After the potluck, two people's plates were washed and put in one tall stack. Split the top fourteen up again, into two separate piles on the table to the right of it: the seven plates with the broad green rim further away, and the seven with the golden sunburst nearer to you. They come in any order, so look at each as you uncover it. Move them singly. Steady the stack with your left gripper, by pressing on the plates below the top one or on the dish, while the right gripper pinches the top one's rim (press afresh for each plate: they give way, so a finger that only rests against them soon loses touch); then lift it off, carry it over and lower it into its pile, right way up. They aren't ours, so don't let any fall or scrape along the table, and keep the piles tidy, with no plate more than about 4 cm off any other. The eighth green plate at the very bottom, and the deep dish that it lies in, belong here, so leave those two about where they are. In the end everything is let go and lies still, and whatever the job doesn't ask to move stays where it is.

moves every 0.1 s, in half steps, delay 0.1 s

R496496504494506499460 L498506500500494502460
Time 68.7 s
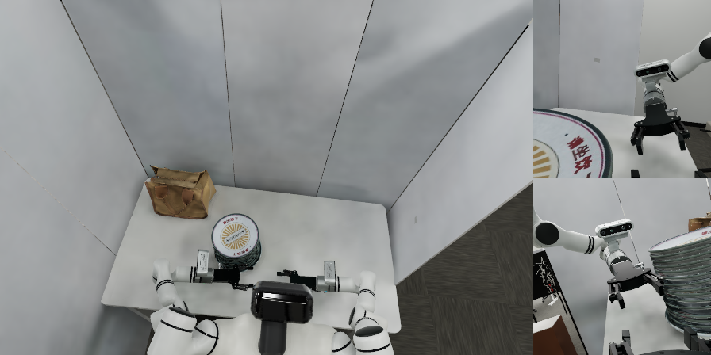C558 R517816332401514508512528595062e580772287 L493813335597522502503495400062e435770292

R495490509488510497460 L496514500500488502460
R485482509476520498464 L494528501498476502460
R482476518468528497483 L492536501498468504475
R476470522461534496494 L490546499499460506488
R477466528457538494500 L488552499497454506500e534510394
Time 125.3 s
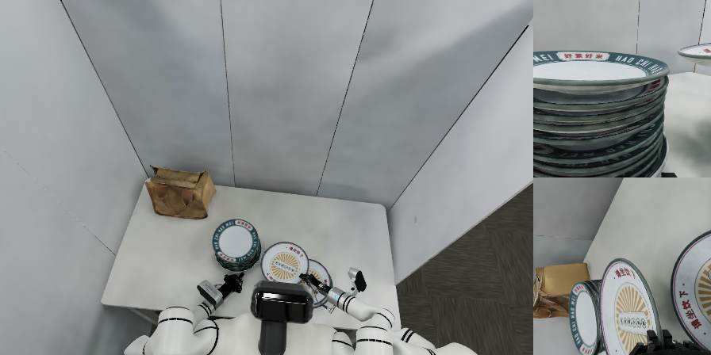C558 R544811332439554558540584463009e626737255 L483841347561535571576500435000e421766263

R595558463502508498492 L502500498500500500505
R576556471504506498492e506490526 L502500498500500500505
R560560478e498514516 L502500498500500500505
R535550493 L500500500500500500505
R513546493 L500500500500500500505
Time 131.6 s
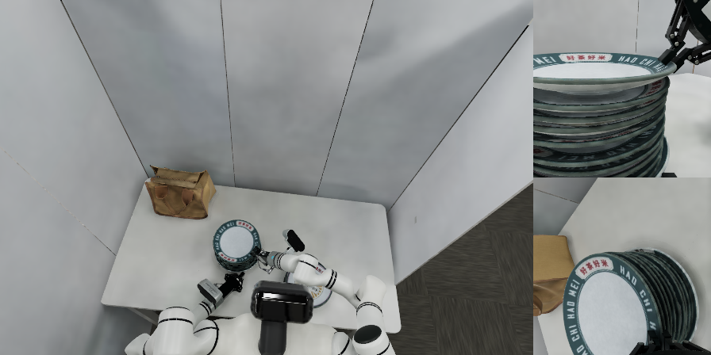C558 R494812358448576540560565454007e585761304 L483840348562534571575500434000e421766264

R519490488 L498500502500500500505
R517496488 L500500502500500500505
R509498493500500500514 L500500500500500500505
R504500498500500500512 L498500500500500500505
R500500500500500500509 L498500500500500500505
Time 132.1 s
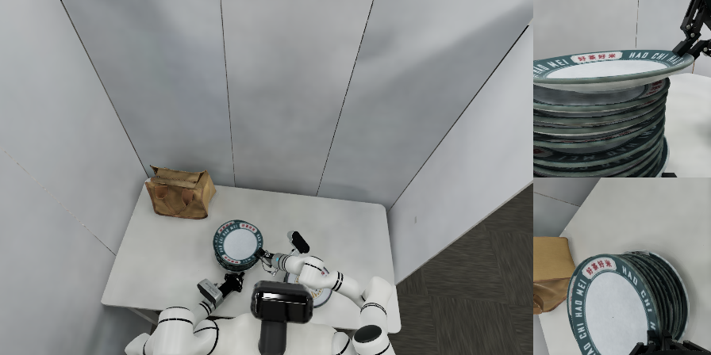C558 R497811356448576540560565454017e589761302 L483840348562534571575500434000e421766264

R496500500502500502500 L500500500500500500505
R492502505511500513500 L500500500500500500505
R488506505518498524500 L498500500500500500505
R493508507519500526500 L500500500500500500505
R495508511519502526500 L500500500500498500505
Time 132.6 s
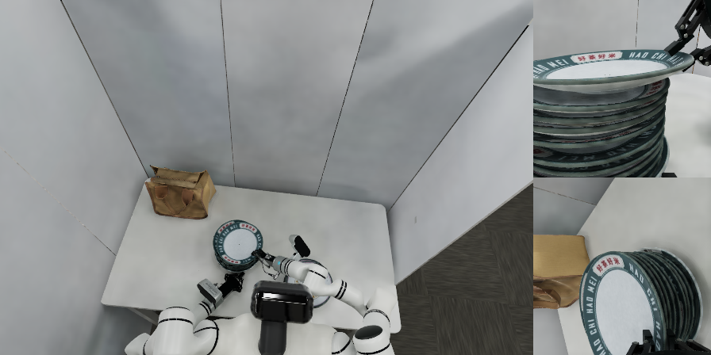C558 R495811358439563548551578463017e592764295 L483840348562534571575500434000e421766264

R496506504509502515482 L500500500500498500505
R504504500502502504482 L500500500500500500505
R500496500502500502492 L500500500500500500505
R498494498500500502494 L500500500500500500505
R498478498500498500494 L500500500500500500505
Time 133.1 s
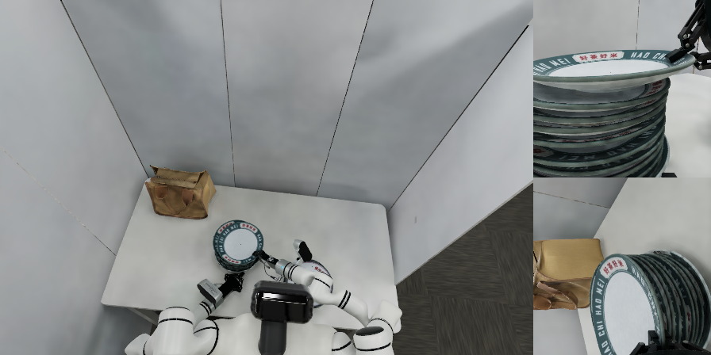C558 R495812358435556551545583466007e594767288 L483840348562534571576500435000e421766264

R498462500500498500494 L500500500500500500505
R496468502 L500500500500500500505
R496484500e495504494 L500500500500500500505
R496494500e495506492 L500500500500500500505
R492490499 L500500500500500500505
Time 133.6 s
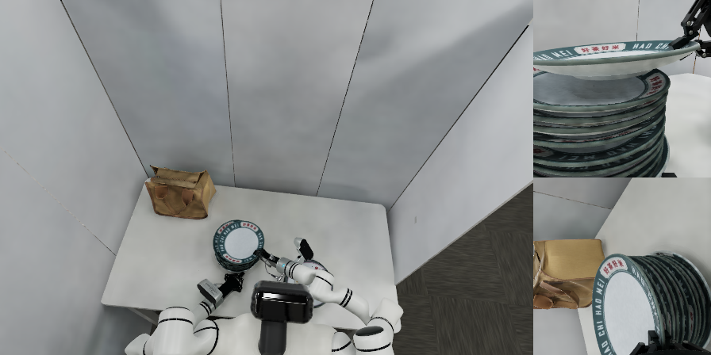C558 R496809358436558550546582466007e595766289 L483840348562534571576500435000e421766264

R492490499 L500500500500500500505
R494490501 L500500500500500500505
R494492501 L500500500500500500505
R496494500 L500500500500500500505
R498496500 L500500500500500500505
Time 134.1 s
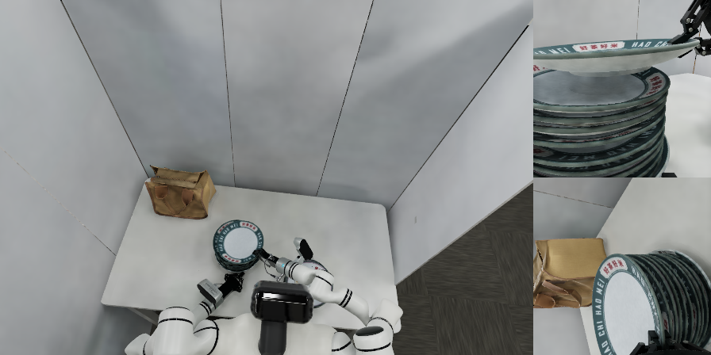C558 R495808358435557550545582466007e595766288 L483840348562534571576500435000e421766264

L500500500500500500505
L500500500500500500505
L500500500500500500505
R513484505 L500500500500500500505
R525468508500502500494 L500500500500500500505
R560472520502506500494 L500500498500500500505
R585484528500508500494 L502500496500500500505
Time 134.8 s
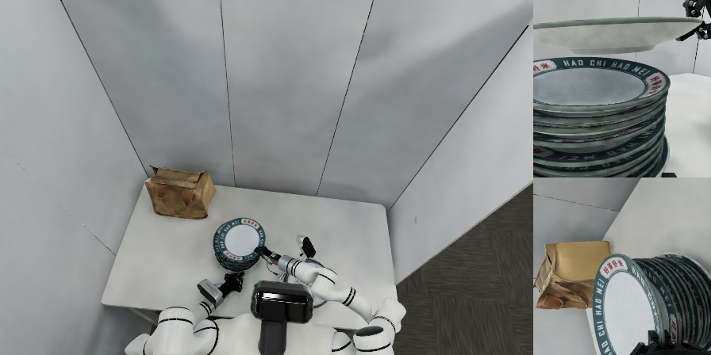C558 R499802360434555551543584466007e599764288 L483840348562534571576500435000e421766264

R606498536500512498494 L501500492500500500505
R606500534502510498494e555470469 L503500490500500500505
R605514532500510498494e549472465 L505500491500502500505
R605528532498512500494 L507500493500502500505
R603542530498512500494 L508500495502502500505
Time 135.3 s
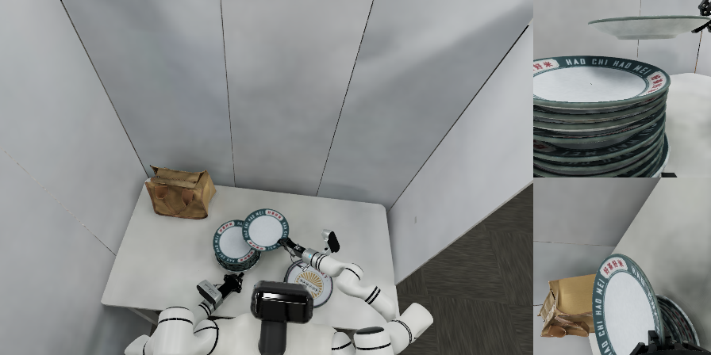C558 R524803368439555557541584464007e612755284 L483841347561535571576499435000e421766263

R600548533500512500494 L508500495502502500505
R593558531500512500494 L506498495500502500505
R590558534500512502494e518462520 L508498495500502500505
R582552539500514498494e483536471 L503502494500502500505
R550538521497512506494e470562455 L502502496500500500505
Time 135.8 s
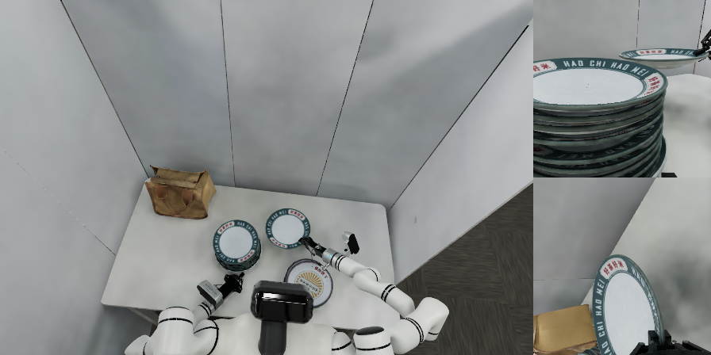C558 R547816378446554564541584464007e617749283 L483841346561534571576500435000e421766263

R538558498493508511494 L502498500500500500505
R547572506497508508494 L502498500500500500505
R557584511495514509494 L500500500500500500505
R524576502495506509494 L500500500500500500505
R508564501495502507494 L500500500500500500505
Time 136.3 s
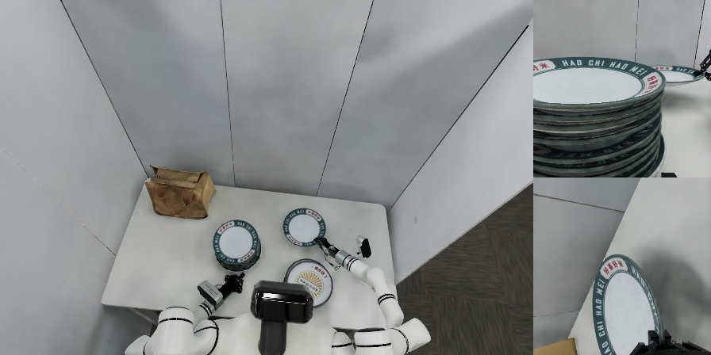C558 R563834381450553568535584460007e605764277 L483840347561534571576500435000e421766263

R492544499497498506494 L500500500500500500505
R490530499 L500500500500500500505
R490512499 L500500500500500500505
R488500499 L500500500500500500505
R492496499 L500500500500500500505
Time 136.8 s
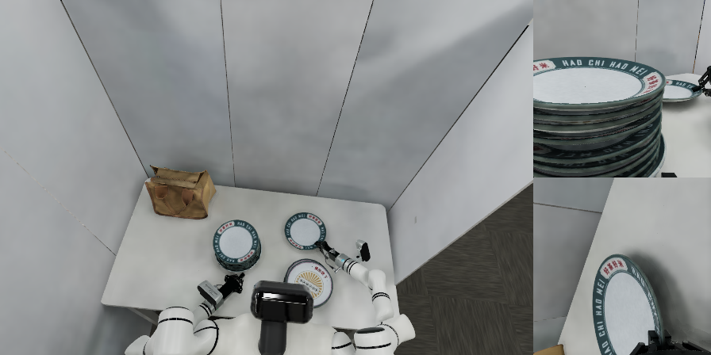C558 R562841381449553567534584459007e599767281 L483840347561534571576500435000e421766263

R494498499 L500500500500500500505
R496498498 L500500500500500500505
R496498498 L500500500500500500505
L500500500500500500505
L500500500500500500505
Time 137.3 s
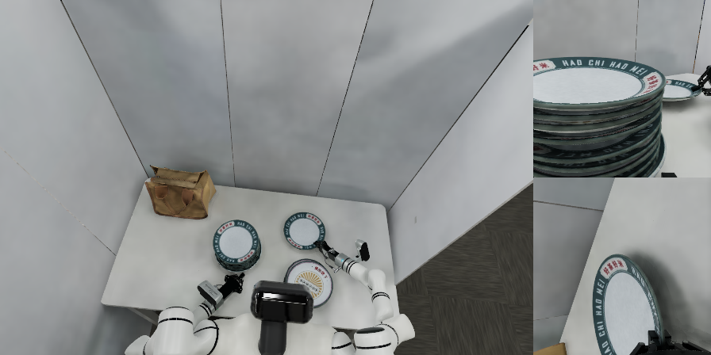C558 R562841381448553567533585459007e598767282 L483840347561534571576500435000e421766263

L500500500500500500505
R500510498 L500500500500500500505
R502522496 L500500500500500500505
R498520496 L500500500500500500505
R496512496 L500500500500500500505
R498508496498500498514 L500500500500500500505
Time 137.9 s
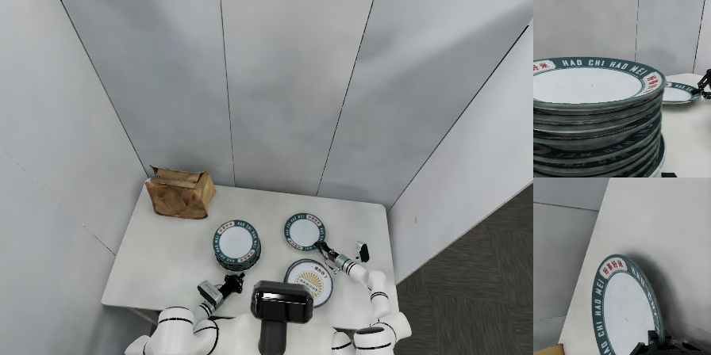C558 R562843381448552567533585459007e597768283 L483840347561534571576500435000e421766263

R500504496498500498509 L500500500500500500505
R505496493500500498513 L500500500500500500505
R511494489500500498506 L500500500500500500505
R518492480493500493508 L500500500500500500505
R524490474487500487505 L500500500500500500505
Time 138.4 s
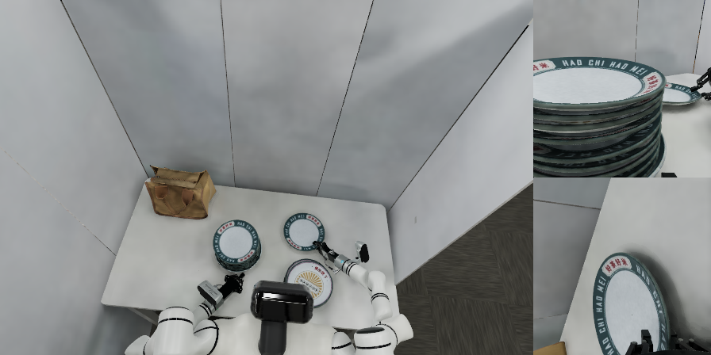C558 R561841379448554566532584456022e601766281 L483840347561534571576500435000e421766263

R539488470484500479500 L500500500500500500505
R547488467480500478500 L500500500500500500505
R541492484490498483500 L500500500500500500505
R528494501501498490500 L500500500500500500505
R508502497 L500500500500500500505
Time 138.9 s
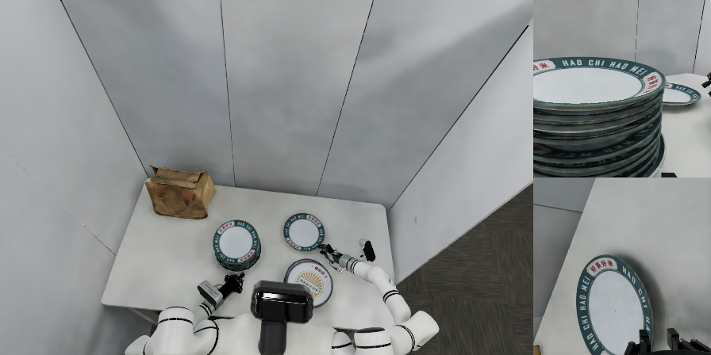C558 R567838374454567558541574447025e612757279 L483840347561534571576500435000e421766263

R504504498 L500500500500500500505
R504504498 L500500500500500500505
R504504498 L500500500500500500505
R504504498 L500500500500500500505
R504502500 L500500500500500500505
L500500500500500500505
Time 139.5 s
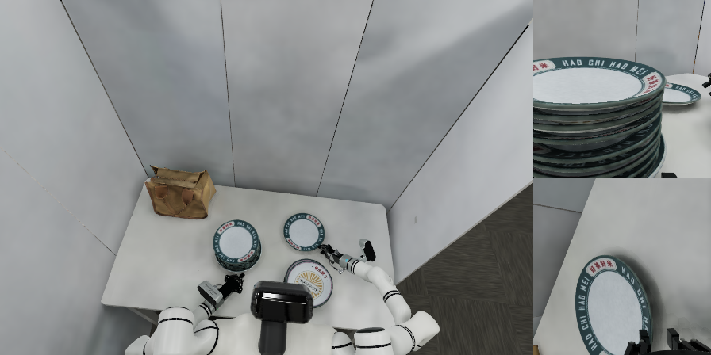C558 R567839373454567558542574447025e613756279 L483840347561534571576500435000e421766263

L500500500500500500505
L500500500500500500505
L500500500500500500505
R490476497500498498489 L500500500500500500505
R479452492500498498489 L500500500500500500505
R465428495503492494492 L500500500500500500505
R457418492501490492500 L500500500500500500505
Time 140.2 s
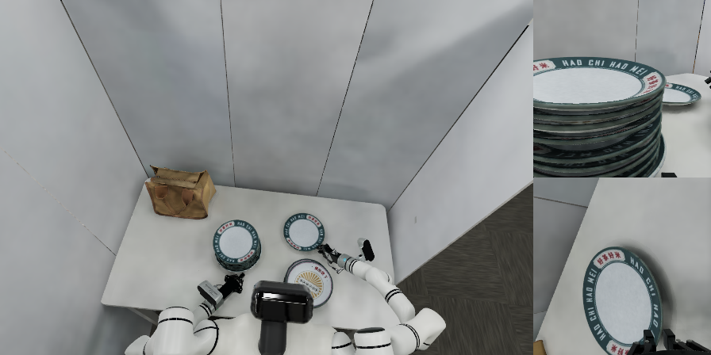C558 R562831371454569556541573445014e617751280 L483840347561534571576500435000e421766263

R439422494503488490500 L500500500500500500505
R427436491505486487500 L500500500500500500505
R410456482503484490500 L500500500500500500505
R401468477499488494500e461556512 L500500500500500500505
R395472476500488496500e450560521 L500500500500500500505
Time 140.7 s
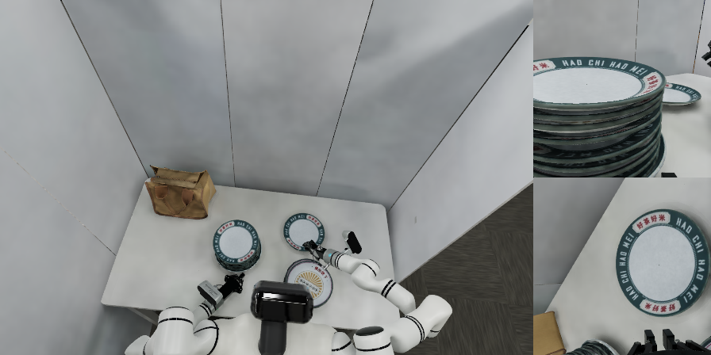C558 R542815368454572552551570450014e617746288 L483840347561534571576500435000e421766263

R389476472498490496500 L500500500500500500505
R389478474498490496500 L500500500500500500505
R387478476500488496500 L500500502500500500505
R387490474500488496500 L498500504500500500505
R383494473500488496500e405542535 L499500506500500500505
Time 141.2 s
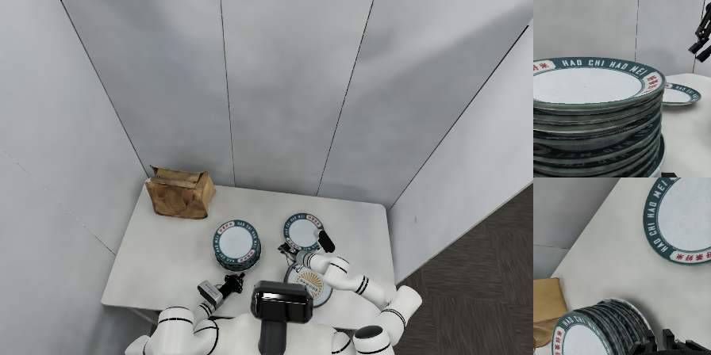C558 R516811362453575547558566453014e601757297 L484840347561534571576500435000e421766263

R397500476498490498500e408540521 L499500506500500500505
R407504477498494500500 L497500506500500500505
R430506484 L496500504500500502505
R442504485 L496500504500500502505
R471502493 L498500502500500500505
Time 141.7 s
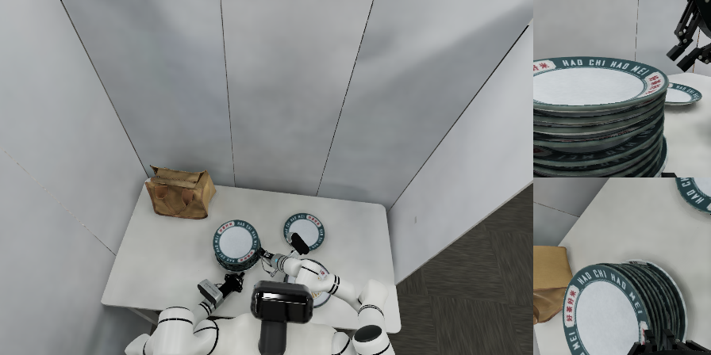C558 R496813358453576545561565455014e585763302 L483840348562535571575500434000e421766264

R487500495 L498500502500500500505
L498500502500500500505
L500498502500500500505
L500498502500500500505
L500500500500500500505
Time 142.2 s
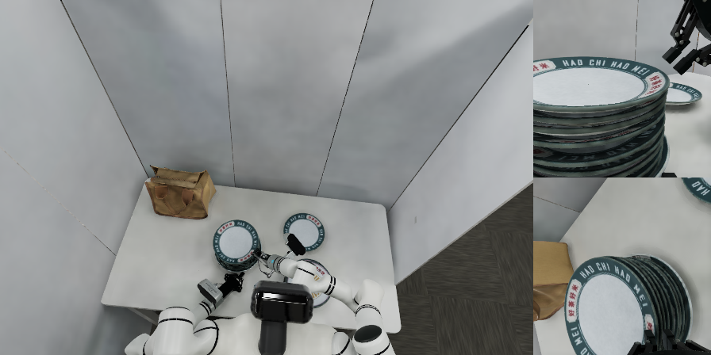C558 R495813357453576545561565455014e582763302 L483841348562535571575500434000e421766264

L500500500500498500505
L500500500500498500505
R492510505 L500500500500500500505
R487520511 L500500500500500500505
R485520509 L500500500500500500505
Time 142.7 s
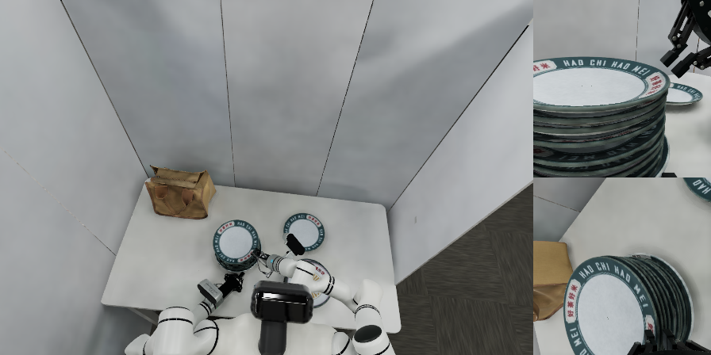C558 R494815359453576545561565455014e582763303 L483841348561535571576500435000e421766264

R487514507e501488514 L500500500500500500505
R492508505500498502486e508484517 L500500500500500500505
R501502506500498500486 L500500500500500500505
R502502504500500500492 L500500500500500500505
R502502502500500500492 L500500500500500500505
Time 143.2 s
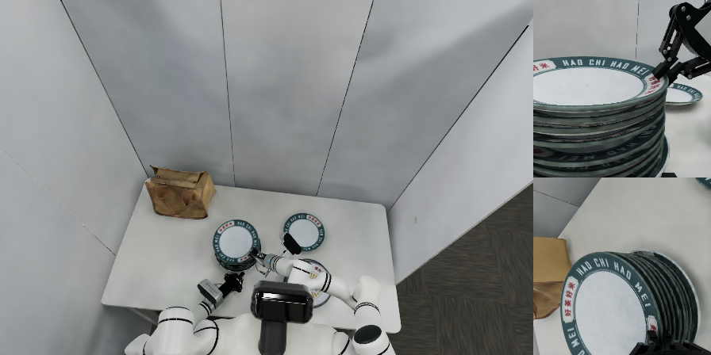C558 R492817359452576544561565456008e582761305 L483841348561535571576500435000e421766264

R506494499500502500492 L500500500500500500505
R510486495e515484513 L500500500500500500505
R517482490e523482512 L500500500500500500505
R523484490 L500500500500500500505
R521492490 L500500500500500500505
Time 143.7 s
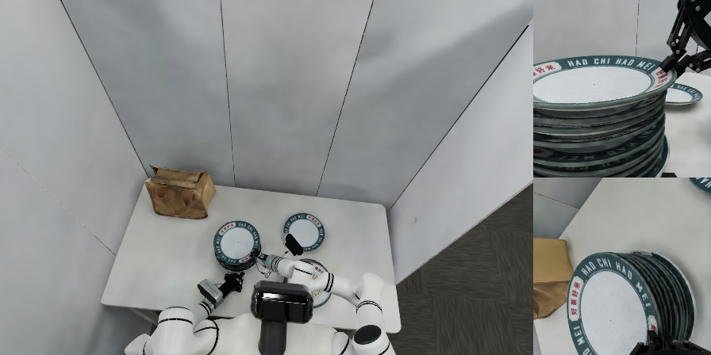C558 R494814357452575544561565455007e584760306 L483841348561535571576500435000e421766264

R519498490 L500500500500500500505
R512500495500500500514 L500500500500500500505
R506500499500500500512 L500500500500500500505
R502500502502500500509 L500500500500500500505
R500500502502500502500 L500500500500500500505
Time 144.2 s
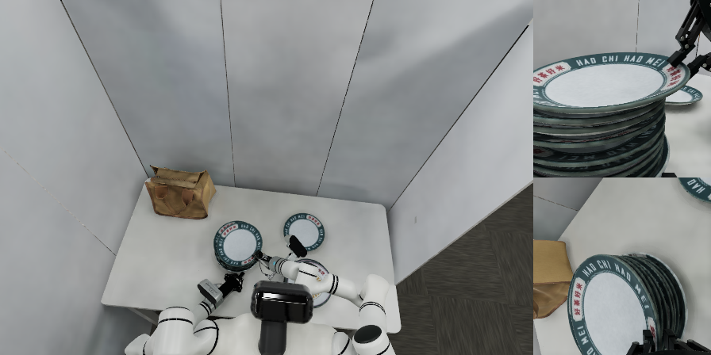C558 R496814356452575545561565456018e588761303 L483841348561535571576500435000e421766264

R494504503509498513500 L500500500500500500505
R490506505518498524500 L500500500500500500505
R497510510521500526500 L500500500500500500505
R497510512520500524500 L500500500500500500505
R501506506511500515482 L500500500500500500505
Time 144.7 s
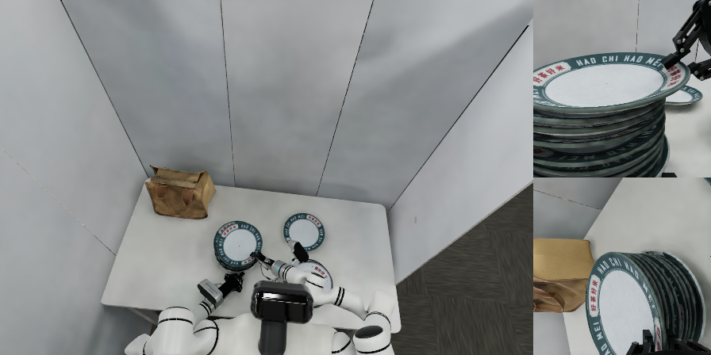C558 R494815358439558554548581468018e592766292 L483841348561535571576500435000e421766264

R502504500502500504482e493518467 L500500500500500500505
R502500500500500500492e488516475 L500500500500500500505
R500498496496504502492 L500500500500500500505
R500482496498502500492 L500500500500500500505
R500466500 L500500500500500500505
